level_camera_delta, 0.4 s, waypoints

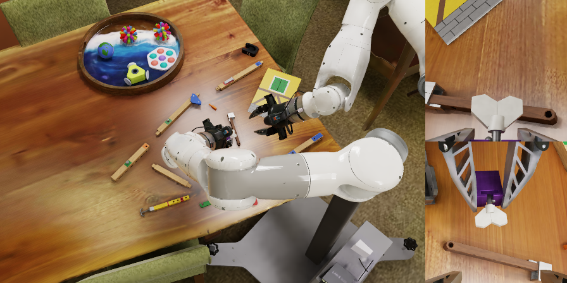R 134 1074 707, -65 73 20, -34 -52 79, 43. L 49 1139 701, 48 65 58, 46 38 -80, 24. Camera 1204, 0 86 51, 100 0 0

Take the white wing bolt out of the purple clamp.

R500500500500500500501 L507493506506505501476
